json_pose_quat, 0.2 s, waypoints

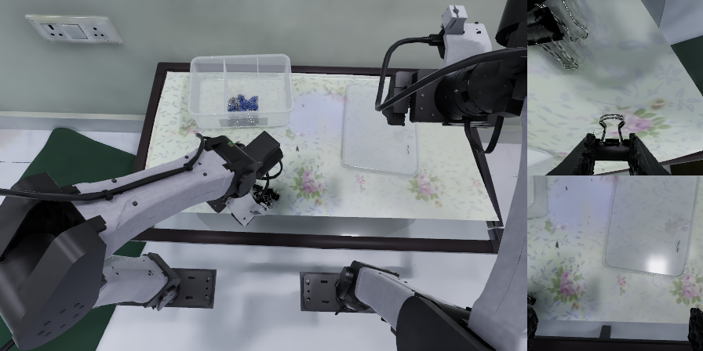R 271 -246 307, 45 2 -89, 0 -100 -2, 94. L 220 100 58, 26 32 -91, -77 64 1, 23. Camera 6 -13 662, 38 1 -93, 3 -100 0
{"right": {"position": [0.271, -0.246, 0.307], "rotation": [0.008, -0.973, 0.000, -0.231], "gripper": 0.094}, "left": {"position": [0.220, 0.100, 0.058], "rotation": [0.192, -0.412, 0.886, 0.094], "gripper": 0.023}}

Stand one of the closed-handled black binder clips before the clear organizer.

{"right": {"position": [0.271, -0.240, 0.297], "rotation": [0.010, -0.973, -0.010, -0.229], "gripper": 0.054}, "left": {"position": [0.223, 0.101, 0.058], "rotation": [0.181, -0.427, 0.881, 0.089], "gripper": 0.017}}
